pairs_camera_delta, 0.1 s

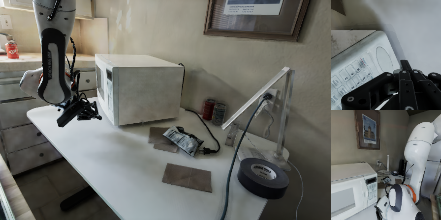R -327 37 919, 56 43 71, -77 58 25, 0. Camera 452, 8 -93 -36

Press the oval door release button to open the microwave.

position x=+6 y=+2 z=+7 rotation rx=-0.1 ry=+0.0 rz=+0.1 grip=+1
